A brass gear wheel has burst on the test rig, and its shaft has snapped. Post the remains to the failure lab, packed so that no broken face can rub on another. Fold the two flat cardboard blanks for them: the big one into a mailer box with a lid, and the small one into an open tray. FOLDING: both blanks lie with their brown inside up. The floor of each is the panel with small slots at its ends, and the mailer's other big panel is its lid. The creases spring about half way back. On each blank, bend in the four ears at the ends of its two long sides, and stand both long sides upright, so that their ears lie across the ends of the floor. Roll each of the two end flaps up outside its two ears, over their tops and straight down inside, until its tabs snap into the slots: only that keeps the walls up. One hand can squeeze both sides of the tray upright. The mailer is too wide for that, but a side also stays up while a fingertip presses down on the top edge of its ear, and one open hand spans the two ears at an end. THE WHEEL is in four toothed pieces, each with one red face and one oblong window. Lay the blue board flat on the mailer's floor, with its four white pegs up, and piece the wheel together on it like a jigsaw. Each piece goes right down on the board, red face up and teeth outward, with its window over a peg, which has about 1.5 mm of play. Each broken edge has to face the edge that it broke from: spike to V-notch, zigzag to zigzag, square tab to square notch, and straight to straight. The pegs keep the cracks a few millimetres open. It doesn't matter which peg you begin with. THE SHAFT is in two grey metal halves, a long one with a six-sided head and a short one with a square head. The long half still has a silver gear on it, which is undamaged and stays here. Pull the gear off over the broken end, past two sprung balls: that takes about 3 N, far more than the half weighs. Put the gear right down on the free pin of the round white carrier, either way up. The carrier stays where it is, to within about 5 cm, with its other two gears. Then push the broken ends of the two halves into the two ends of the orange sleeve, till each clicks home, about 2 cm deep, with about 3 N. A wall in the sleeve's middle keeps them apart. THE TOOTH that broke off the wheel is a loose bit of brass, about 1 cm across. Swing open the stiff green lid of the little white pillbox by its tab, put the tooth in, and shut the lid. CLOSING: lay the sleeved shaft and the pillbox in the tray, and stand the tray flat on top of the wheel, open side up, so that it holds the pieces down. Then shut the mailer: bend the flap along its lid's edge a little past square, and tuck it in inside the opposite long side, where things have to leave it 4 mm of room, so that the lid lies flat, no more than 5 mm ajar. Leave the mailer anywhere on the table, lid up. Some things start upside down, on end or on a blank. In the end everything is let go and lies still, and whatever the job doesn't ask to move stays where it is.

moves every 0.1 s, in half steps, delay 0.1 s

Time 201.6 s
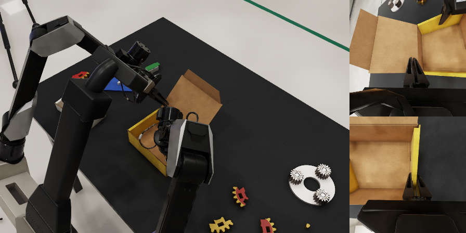C549 R506734405524593527568504427009 L494710444574557465435549442000

R502504496 L491494493
R502504496 L494496496
R502504496
R502504496
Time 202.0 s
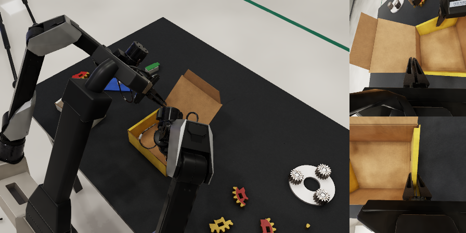C549 R506734405524593527568504427009 L493709443574557465435549442000

R502504496
R502504496
R502504496
R502504496
R502504496
R502504496
R502504496
R502504496
R502504496
R502504496
R502504496 L496508522500500498540
R502504496 L489514545500500498540
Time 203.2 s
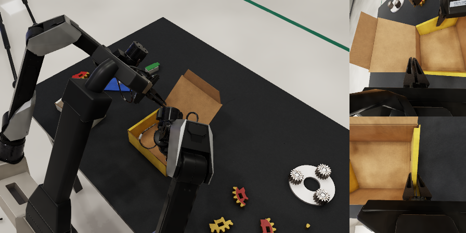C549 R506734405524593527568504427009 L493709443575556465435549441006

R502484496 L485520563496484506535
R502462496 L485522563491470515515
R500434502 L486518553491472513500
R501412510506502500493 L487514545493476511500
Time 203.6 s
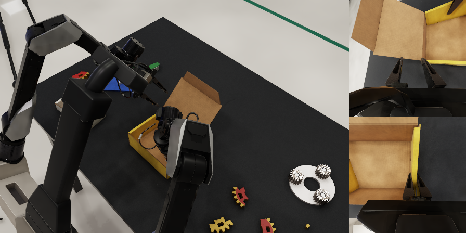C549 R506733402524595521569499427009 L490712454576559471441543432046

R503408516512502501492 L489512539495478508500
R507430516520488502493 L489514545493474509500
R509454509524474504492 L486516553491470511500
R508462499527470506493 L484516559491468511500
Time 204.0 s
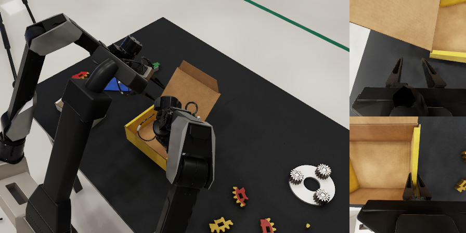C549 R506722403522594526574502433009 L488714462576562482452535419046

R510460499528472504493 L484516559491466509500
R510458501530472502493 L484518559490466507500
R510458501530472502492 L486518559490466507500
R510458499532472502492 L484520557488466507500
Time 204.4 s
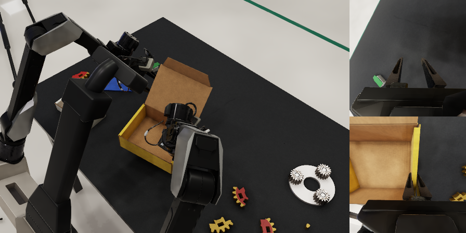C549 R506720402511590542588511453009 L485716473575566495472526408046

R510458499532472500492 L484520557490466505500
R510458499532474498492 L487518561492466503500
R510458499534474497492 L486518559490466503500
R510458499534474495492 L484520559490466503500
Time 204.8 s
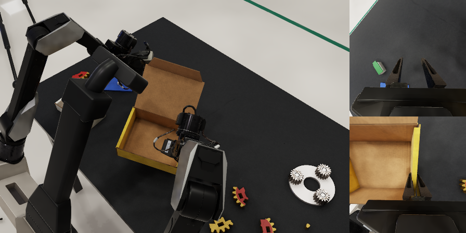C549 R507717401499582558595518476009 L482720484573568508495518402046

R510458499534474493492 L485518561492466501500
R510458499536476493492 L485518561492464501500
R510460499536476493493 L484518559492464499500
R510462497535476491492 L486518559492466497500
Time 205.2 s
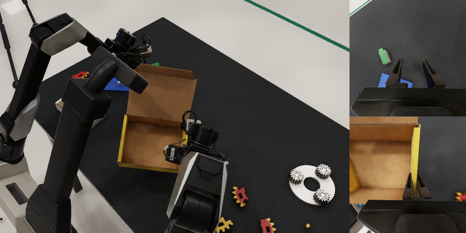C549 R508713400488570571598518499009 L479722495569569522520511403046

R510462499535478489492 L484518559492466497500
R508462497535478489492 L485520561494466496500
R506462498537478489493 L484518559494466496500
R506470500523490492492 L491514537496480498500
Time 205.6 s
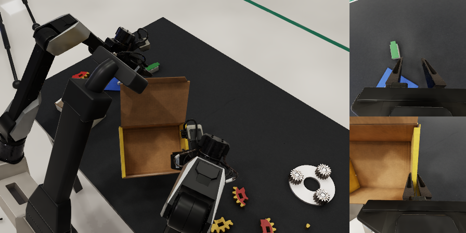C549 R509710399477554581597511520009 L476725506564569534544504410046

R506474500521492492493 L492514533498482498500
R504468502527486490493 L493514537498478496500
R506472500525488490492 L491516539498480496500
R502478502516494493492 L494512525498488498500
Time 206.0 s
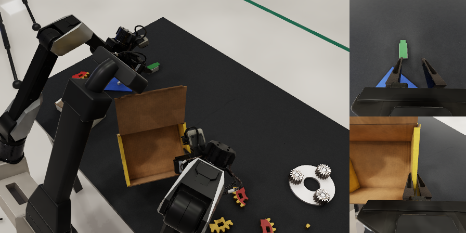C549 R509707398473544586596504529009 L475727513560568542557500418046

R500484504510498495492 L495514516
R500482506508498497493 L497516514
R500482506506498498492 L495518516
R500482504506498498493 L495518514
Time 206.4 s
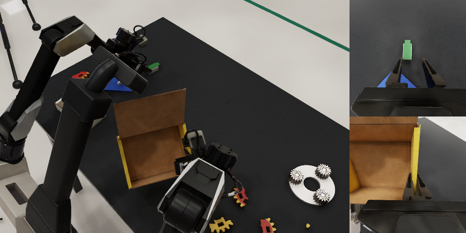C549 R510707398472542586595502530009 L474729516559568544560500420046

R500480506508498497493 L497516512
R500484504506498498492 L497516512
R502488502 L497514512
R500492500 L497510510
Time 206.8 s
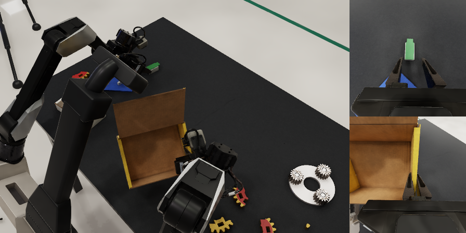C549 R510706398472541587595501531009 L473732517559568544560500420046

R500496500 L498504506
L500502504
L500500504
L500500504
L500500504
hold
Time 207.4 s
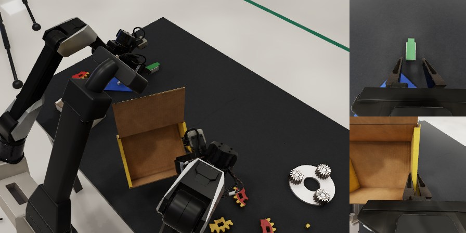C549 R510705398471540587595500531009 L473733518559568544561499420046

hold
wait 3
L506510506500502500500
L513518509
L511524509
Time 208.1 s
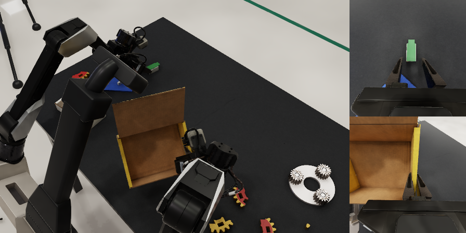C549 R510705398471540587595500531009 L474733519559568544560500420046

L506520504
L506514502
L508512503
L510512505
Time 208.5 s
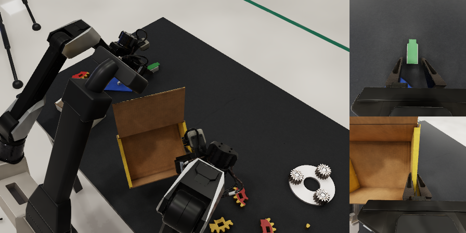C549 R510705398471540587595500531009 L475737520559568544560500420046

L510514505
L510514503
L506512502
L504508498
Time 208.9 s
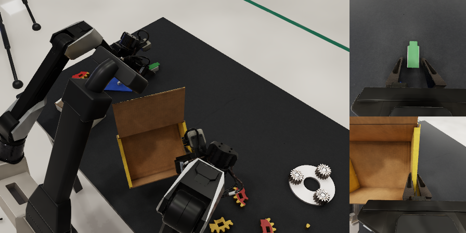C549 R510705398471540587595500531009 L476739522559568544560500420046

L502504498
L504500498
hold
hold
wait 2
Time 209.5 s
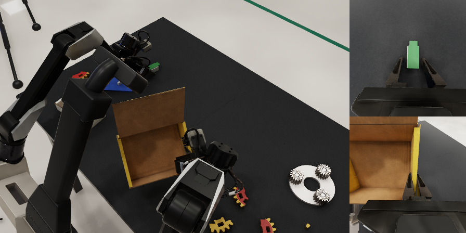C549 R510705398471540587595500531009 L477739522559568544560500420046

hold
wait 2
L500500500500500500460
L500500500500500500460
L500500500500500500475
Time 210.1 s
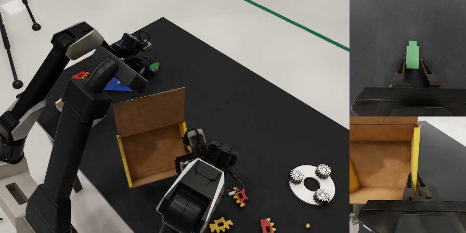C549 R510705398471540587595500531009 L477739521559568544560500420029

L500500500500500500480
L500500500500500500480
L500500500500502500480
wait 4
L495474480498514504490
L491446463497526510490
L490442447499528510490
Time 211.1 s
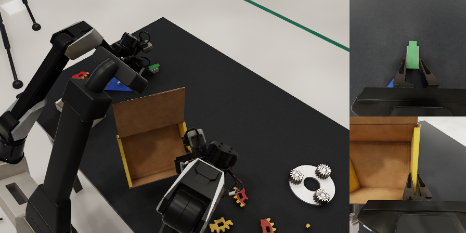C549 R510705398471540587595500531009 L476738518560571538553500415027

L493444440500526506490
L491464440498522504490
L491472434498522504490
L489472431498524506490
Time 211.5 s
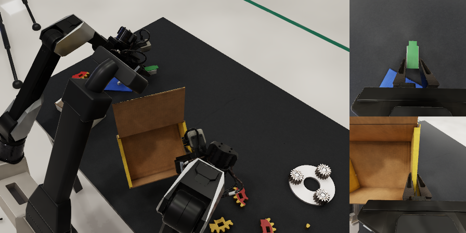C549 R510705398471540587595500531009 L475731509562574528539502408027

L491472436498522506490
L495470438498522504490
L499472430498526504490
L499476436498522502490
